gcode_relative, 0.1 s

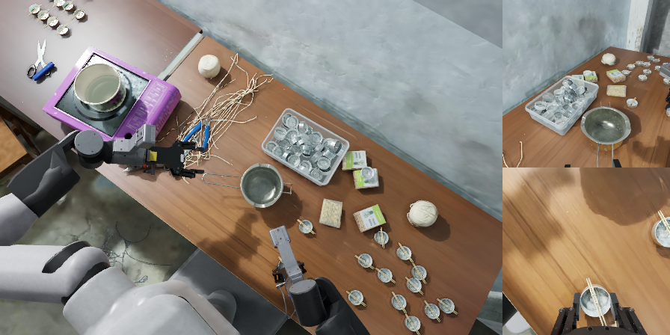R 262 -50 32, 13 22 -97, 87 -49 0, 37. L 298 309 177, 64 -63 -44, -71 -71 -1, 55. Camera 202 28 1034, 20 19 -96, 68 -73 0

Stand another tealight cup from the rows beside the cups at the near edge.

T1 G91 G1 X0.7 Y0.3 Z-3.4 A0.0 B0.0 C0.0 S32.1
T2 G91 G1 X0.0 Y0.0 Z0.0 A0.0 B0.0 C0.0 S56.5
